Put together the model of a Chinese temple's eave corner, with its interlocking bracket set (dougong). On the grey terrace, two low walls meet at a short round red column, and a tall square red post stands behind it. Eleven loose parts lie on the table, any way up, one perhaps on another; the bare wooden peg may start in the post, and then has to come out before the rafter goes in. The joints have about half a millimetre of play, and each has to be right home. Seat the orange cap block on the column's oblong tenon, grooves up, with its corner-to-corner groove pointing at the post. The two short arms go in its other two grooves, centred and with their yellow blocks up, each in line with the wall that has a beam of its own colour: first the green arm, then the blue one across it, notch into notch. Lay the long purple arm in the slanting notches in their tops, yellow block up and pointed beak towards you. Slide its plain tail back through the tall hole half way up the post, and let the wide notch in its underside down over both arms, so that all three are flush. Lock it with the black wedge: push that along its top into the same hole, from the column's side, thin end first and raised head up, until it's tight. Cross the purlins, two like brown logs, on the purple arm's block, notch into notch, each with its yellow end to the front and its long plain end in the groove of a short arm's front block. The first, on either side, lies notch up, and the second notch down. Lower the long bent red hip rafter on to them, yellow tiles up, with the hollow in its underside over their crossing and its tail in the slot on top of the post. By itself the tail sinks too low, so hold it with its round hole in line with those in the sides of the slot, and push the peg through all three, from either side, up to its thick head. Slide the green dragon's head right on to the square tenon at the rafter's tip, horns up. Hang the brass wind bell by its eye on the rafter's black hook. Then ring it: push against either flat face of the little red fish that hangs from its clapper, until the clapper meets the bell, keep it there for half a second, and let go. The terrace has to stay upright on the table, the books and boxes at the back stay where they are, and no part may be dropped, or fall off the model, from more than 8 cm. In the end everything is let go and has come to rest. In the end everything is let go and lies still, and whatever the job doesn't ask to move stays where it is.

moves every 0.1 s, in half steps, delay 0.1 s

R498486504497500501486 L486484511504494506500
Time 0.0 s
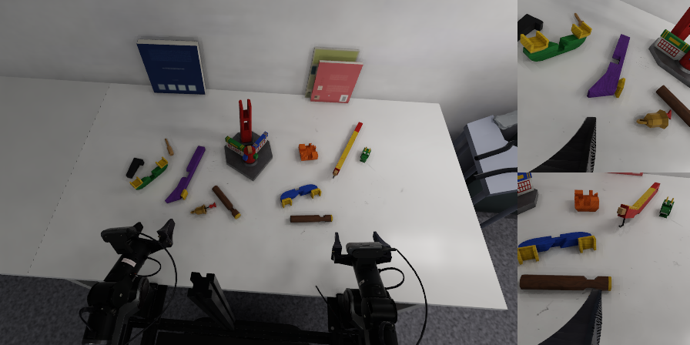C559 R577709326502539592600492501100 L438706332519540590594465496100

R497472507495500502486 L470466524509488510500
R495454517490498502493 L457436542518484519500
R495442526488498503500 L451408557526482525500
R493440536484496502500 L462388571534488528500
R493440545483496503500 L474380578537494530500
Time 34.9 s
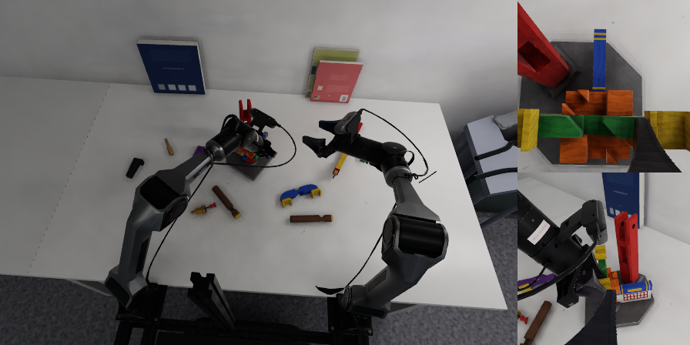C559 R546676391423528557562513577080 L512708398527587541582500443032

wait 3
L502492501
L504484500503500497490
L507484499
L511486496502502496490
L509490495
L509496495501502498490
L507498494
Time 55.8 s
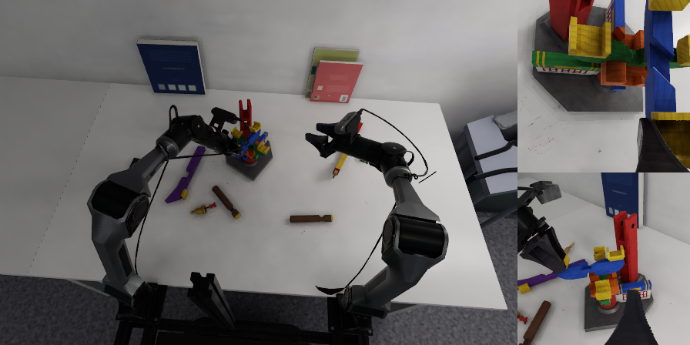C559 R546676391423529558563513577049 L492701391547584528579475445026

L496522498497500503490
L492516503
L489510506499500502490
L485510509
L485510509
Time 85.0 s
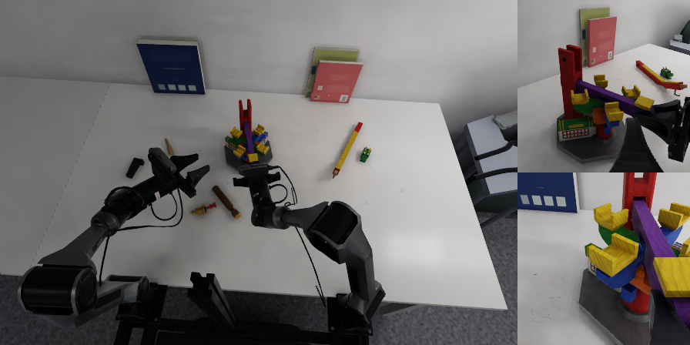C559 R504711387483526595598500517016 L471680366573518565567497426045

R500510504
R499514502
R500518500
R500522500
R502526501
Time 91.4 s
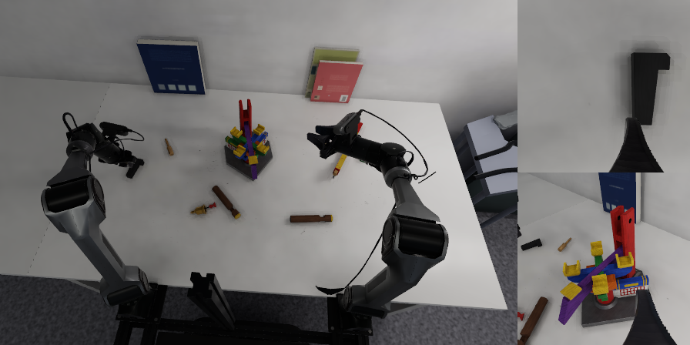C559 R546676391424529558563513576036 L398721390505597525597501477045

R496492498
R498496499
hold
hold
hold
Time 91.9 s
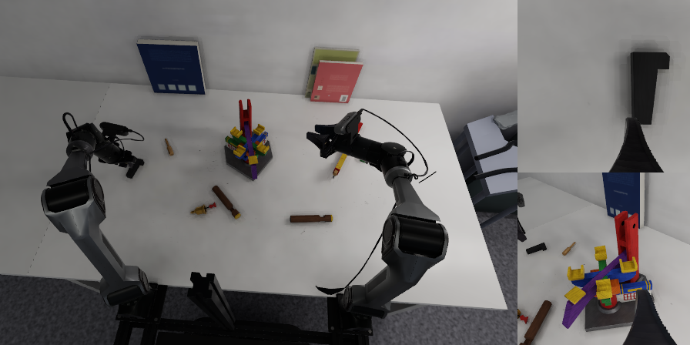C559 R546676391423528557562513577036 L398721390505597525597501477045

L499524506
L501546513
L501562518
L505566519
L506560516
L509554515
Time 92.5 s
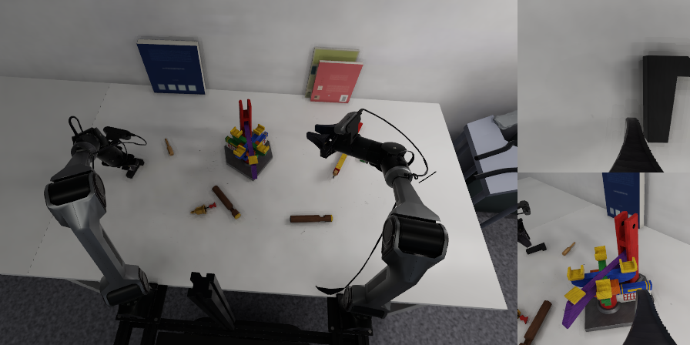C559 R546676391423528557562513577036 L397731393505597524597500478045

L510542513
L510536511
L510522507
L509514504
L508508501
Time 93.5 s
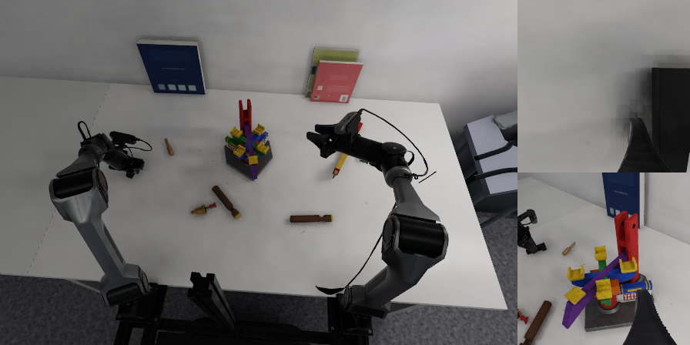C559 R546676391423528557562513577036 L398738394505597525597500478033

L502498501
hold
hold
L498496499500500500468
L497496501500500500468
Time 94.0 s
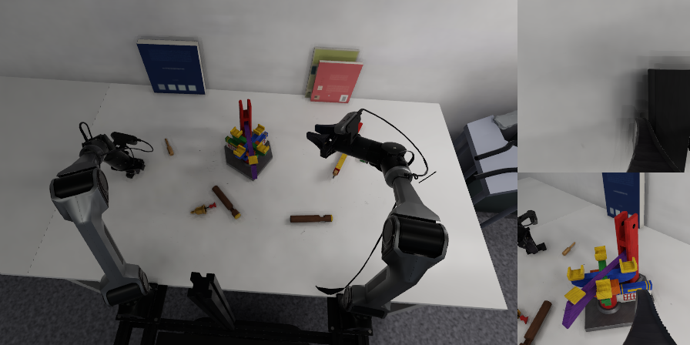C559 R546676391423528557562513577036 L399738394505597525597500477023

L497496501500500500478
L497496501500500500478
L497498501500500500478
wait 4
R505528504498502486500 L500478500
R509554510493502471500 L501460498
R522586519490504448500 L518436508504508500490
R534604526491506431500 L534422517510514498490
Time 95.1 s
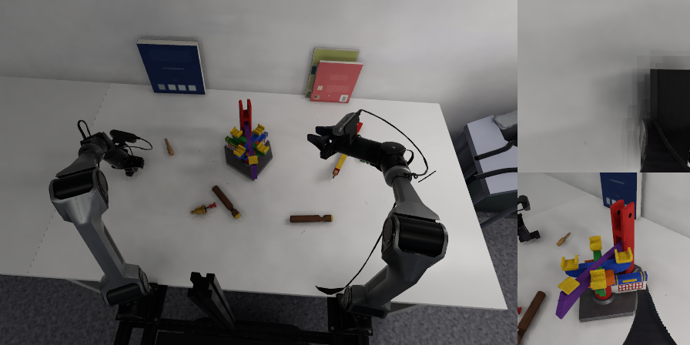C559 R548682392428539557564508576036 L399733395506596526597501476023

R550602535499506419500 L571416533521528498490
R564594544505506415500 L603414548528542497490
R570568555516506413500 L628414552533550495490
R572546565525504415500 L637412552537552495490
R563512574536500418500 L639408542537552495490
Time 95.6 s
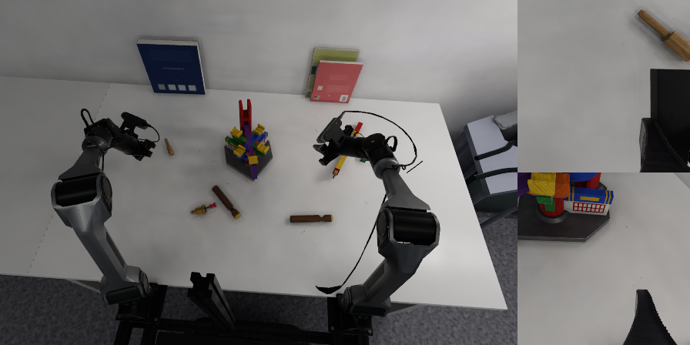C559 R559700399461571559558469575036 L417716403516591539588505452023

R556488582544496421500 L639404537542550494490
R534460587552490427500 L637400532544548495490
R518440589557486431500 L637396526545548496490
R488420587561478435500 L633394515544546495490
R466408581564472439500 L630394507544544495490
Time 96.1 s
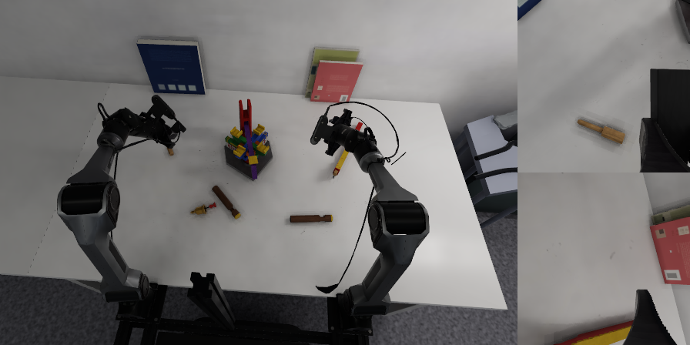C559 R566695416490561579525425561036 L445698408536578552565519427023

R436398570567464447500 L617402502542538494490
R414394560568458451500 L606408497538534493490
R387396542565452457500 L586422494533526495490
R370398528564446458500 L571430492528522495490
R349408505560438463500 L553446493522514494490
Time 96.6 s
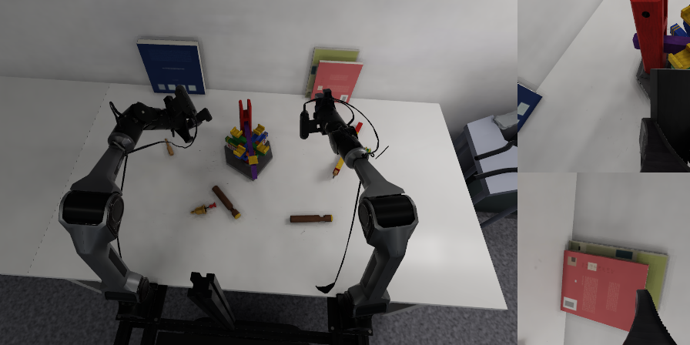C559 R551678428481529594481405525036 L465682407552564557546536419022

R335418486557434466500 L541456496518510495490
R326436463551428470500 L524470500511504496490
R324448444546426470500 L512482503508500497490
R330468425541424472500 L507488505
R334482411534424472500 L505490504
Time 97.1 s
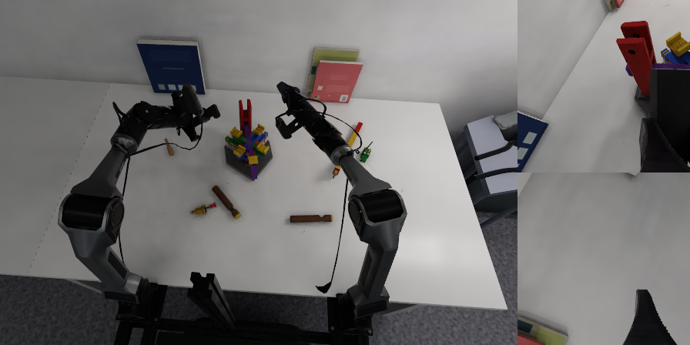C559 R516667421439508579457413475036 L470677406555559559542541419022

R354498405527428475500 L505492504
R372510404521432477500 L505492504
R399516412515442480500 L504496502
R418518418512450483500
R440516434507462488500
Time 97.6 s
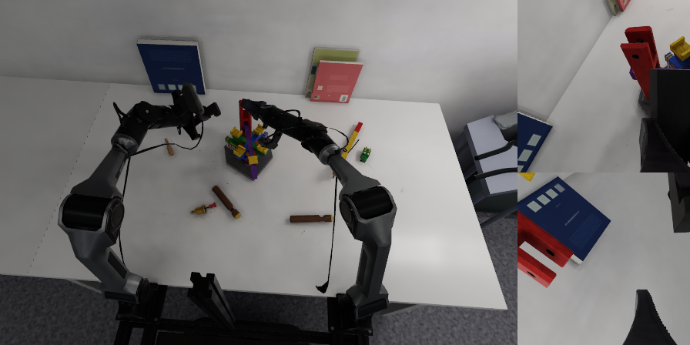C559 R496669407415511552459424449036 L470676407555558560544542420022

R453512444504470491500
R470504463502480495500 L500504500
R482498477501488498500 L500504500
R488496484500492500500
R489496486499494502500
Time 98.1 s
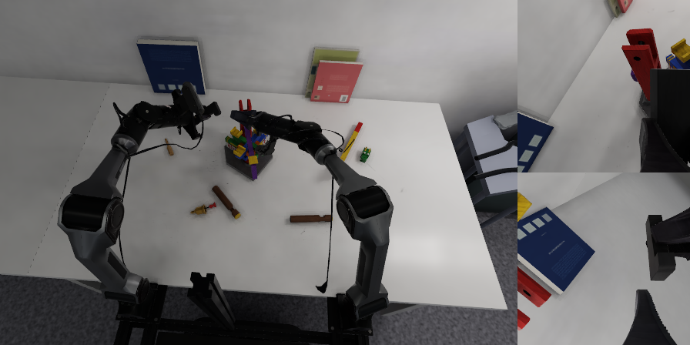C559 R491671402411514543461427443036 L470676407555557560544542420022

R489496486499494502500
R490494487499494502500
R492496488
R495496491
R497498497
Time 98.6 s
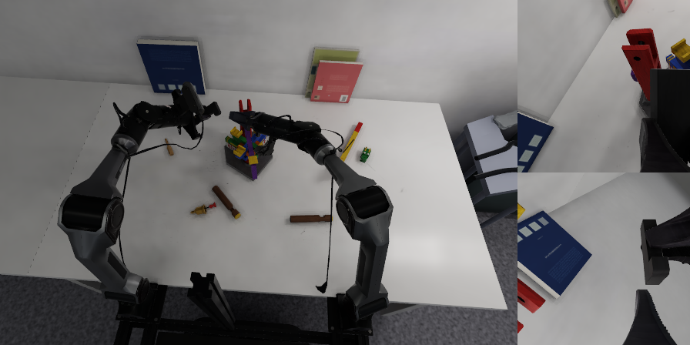C559 R490671401410514541463427443036 L470676407555557560544542420022

hold
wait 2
R482496507
R464494512
R453498518
R454508525
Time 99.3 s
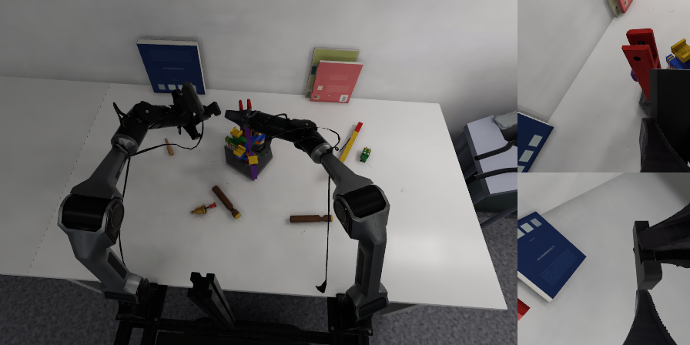C559 R485669401409512539465427441036 L470676407555557560544542420022

R463512525
R470512524
R478510521
R483508519
R492506514500504500495
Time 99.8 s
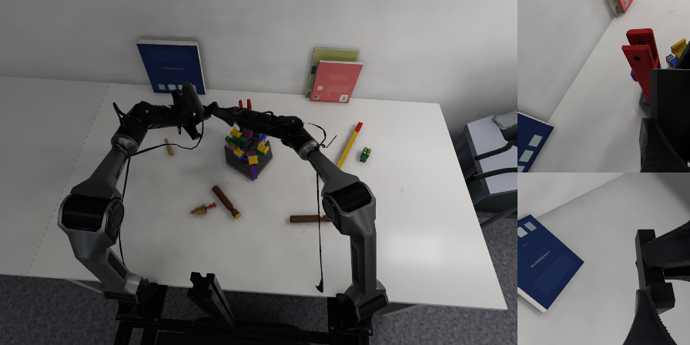C559 R478670404409513539465427442036 L470676407555557560544542420022

R500506511500504500495
R502504510
R502502510
R503502508
R503504508
R503502508500504500494
R502502505500502500494
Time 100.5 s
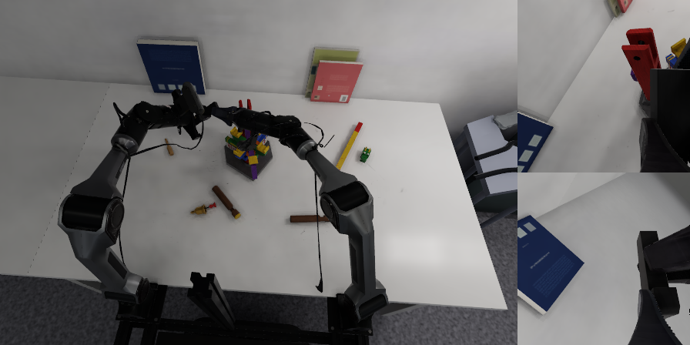C559 R477671405409513539464427442029 L470676407555557560544542420022

R501502503
hold
hold
hold
R500500500500500500474
R500500500500500500474
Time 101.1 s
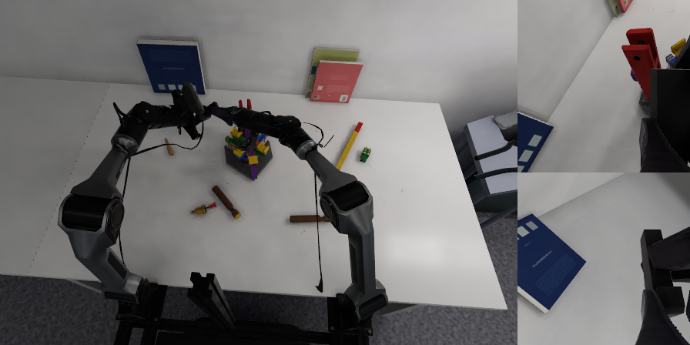C559 R477671405409513540464427442015 L470676407555557560544542420022

R500498500500500500486
R500498500500500500486
R500498500500500500486
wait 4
L501500498500502500519
L500500500500502500519
L500500500500500500515
hold
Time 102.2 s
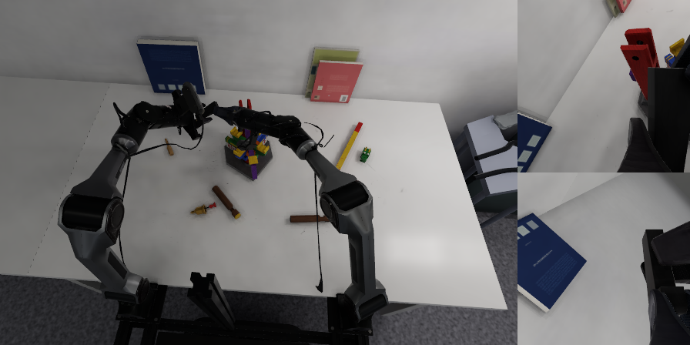C559 R477671406410513541464427442015 L471676407556558560543541420040

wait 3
R499502506490512502490 L485488489
R499504513480522506490 L473476477
R505504519464538512490 L458470466499494502500
R512498523455550517490 L445470460497490503500
R522496519448560523490 L427496477495472507500
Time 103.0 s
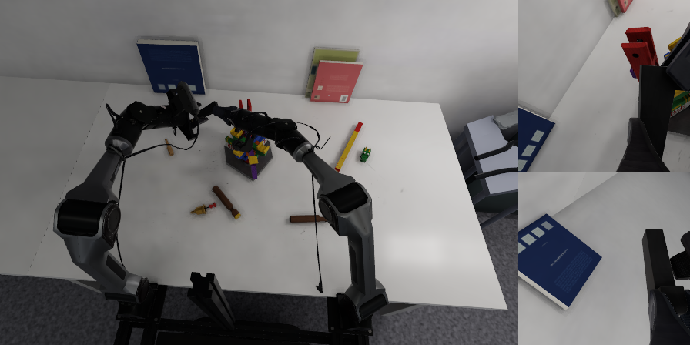C559 R477673408417517553458418461015 L466672403554558561545542421040

R533498515447564527490 L415522495492458508500
R542506508448566529490 L390536512499438508500
R551512503449568532490 L369534523507424510500
R554516496449566536490 L366512522523422503500
R557518490450566539490 L373488516538426499500
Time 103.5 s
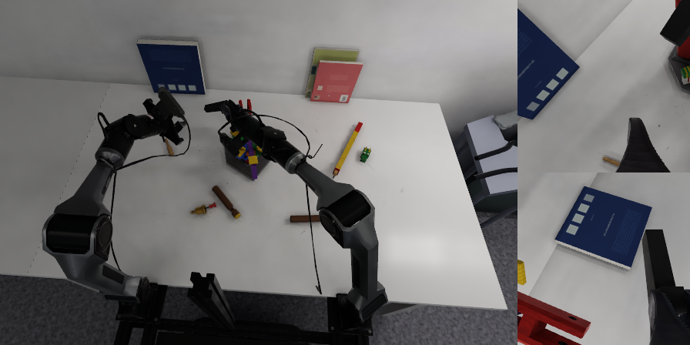C559 R485675410444529578468406512015 L445679404523561576570544443040

R556520488454564545490 L411464502551448488500
R554522487458562545490 L448448494559468480500
R550524485460562550490 L481448487552486481500
R535516489474542534490 L508456482538500478500
R519508491487522520490 L519470482523510482500
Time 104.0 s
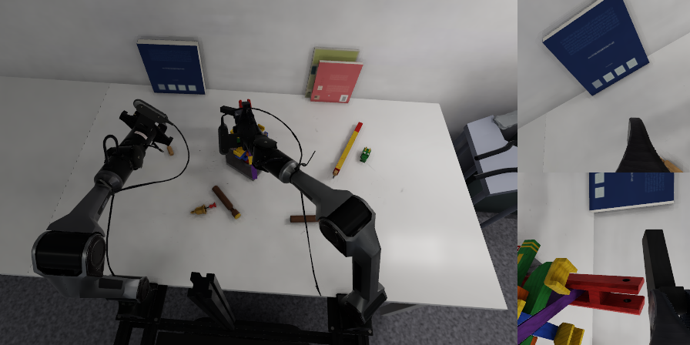C559 R494680408470540587509411544015 L434674403505535594585548478040

R519510491482526525490 L545470467528522475500
R525518489476538540490 L583482441525540463500
R527526488469550554490 L612488416521554452500
R524528491468556562490 L624504397505562450500
R518530493470556563490 L624516387494566454500
